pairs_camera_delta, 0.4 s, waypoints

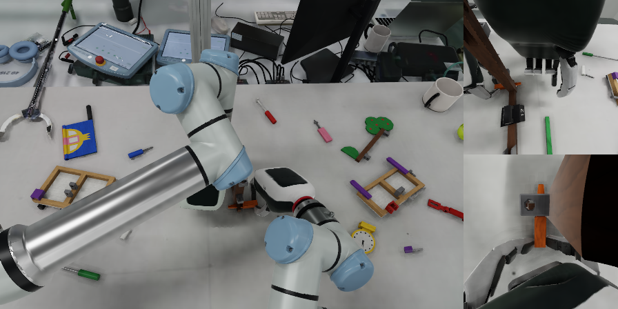R 64 139 850, -28 54 80, -18 -84 51, 15, tips 24 112 201, 29 140 203, 11 102 144, -14 105 142, -31 108 141. L -118 82 816, -26 7 96, 9 99 -5, 31, tips -29 98 211, -32 143 212, -15 98 148, 10 103 143, 26 109 141. Camera 804, 4 -52 -85

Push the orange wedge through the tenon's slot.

R: position x=-2 y=+0 z=+0 rotation rx=+0.0 ry=+0.0 rz=+0.1 grip=+4 thumb thumb_x=+0 thumb_y=-1 thumb_z=+0 index index_x=+0 index_y=+0 index_z=+0 | L: position x=+0 y=+0 z=+0 rotation rx=-0.4 ry=+0.1 rz=-0.4 grip=+5 thumb thumb_x=+0 thumb_y=+1 thumb_z=-1 index index_x=+0 index_y=-2 index_z=+0 ring ring_x=+0 ring_y=+0 ring_z=+0
